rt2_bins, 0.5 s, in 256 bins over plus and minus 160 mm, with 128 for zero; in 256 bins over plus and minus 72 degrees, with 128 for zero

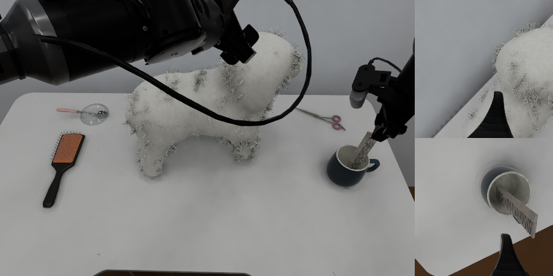R 407 -346 227, 8 -1 -100, 88 -47 8, 45. L 413 -14 458, 75 -30 -59, -60 -69 -41, 70. Camera -2 4 708, 62 2 -79, 2 -100 -1

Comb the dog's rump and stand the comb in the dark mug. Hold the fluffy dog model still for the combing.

0 114 130 149 127 118 128 139 128 128 128 128 128 128 75
